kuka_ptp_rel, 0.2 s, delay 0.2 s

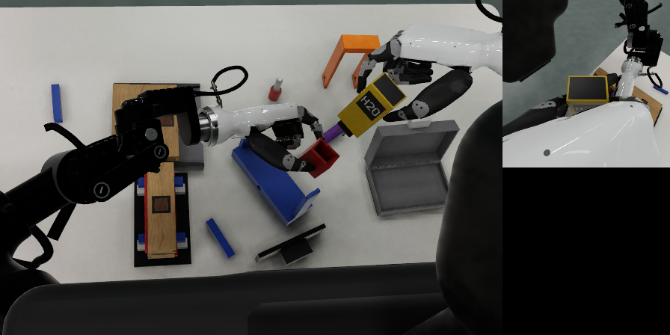R joints 100 -61 -11 106 -51 18 18, 313 -68 361, -45 67 -59, 76 63 13, 40, tips -36 116 223, -29 171 204, -40 120 159, -60 125 150, -80 130 142. L joints -44 31 -27 -93 60 -21 -4, 297 -29 230, -55 -83 -7, 84 -54 -8, 27, tips 36 122 223, 32 167 207, 41 123 159, 61 128 151, 82 134 144. Camera 5 181 879, 39 -16 -91, -6 -99 14

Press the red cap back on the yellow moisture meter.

R: PTP_REL {A1 -0.24, A2 0.04, A3 0.20, A4 0.38, A5 -0.20, A6 -0.30, A7 0.97}
R: GRIP(0.0)
L: GRIP(0.0)
